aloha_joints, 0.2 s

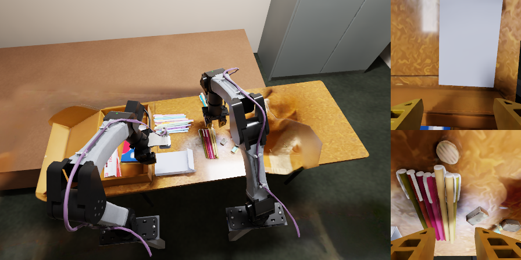R joints 14 129 108 -81 -2 11, 376 -132 76, -19 -1 -98, 4 -100 0, 32. L joints -13 86 61 -59 15 74, 257 128 116, 4 -28 -96, -100 -5 -3, 60. Camera -128 -14 854, 53 -3 -85, -10 -99 -2
[-0.219, 1.500, 1.064, -1.029, 0.266, 1.290, 0.65, 0.243, 2.243, 1.889, -1.408, -0.036, 0.197, 0.34]

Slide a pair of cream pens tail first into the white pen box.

[-0.236, 1.513, 1.053, -1.044, 0.301, 1.317, 0.65, 0.243, 2.244, 1.889, -1.408, -0.036, 0.197, 0.34]
